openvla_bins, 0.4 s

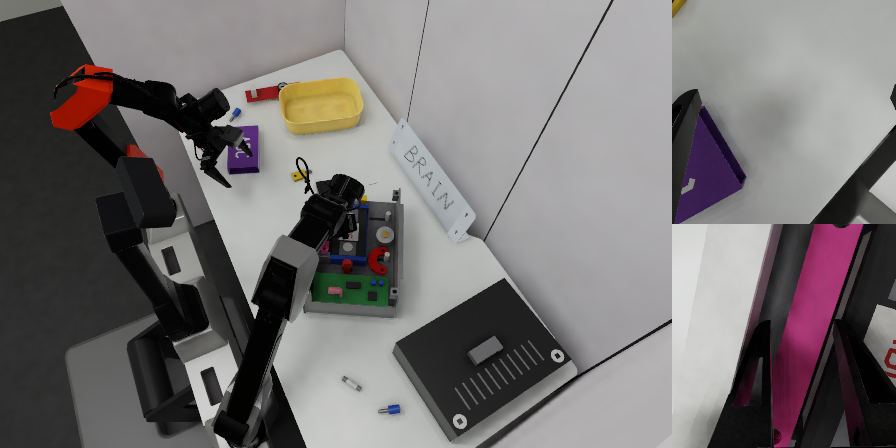R -21 13 1221, -15 7 99, 97 -16 16, 30. L -257 -146 1275, 56 61 56, -40 79 -47, 103. Camera 1157, 0 -51 -86

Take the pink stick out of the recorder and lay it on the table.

128 129 130 128 128 128 72 128 128 128 128 128 128 255
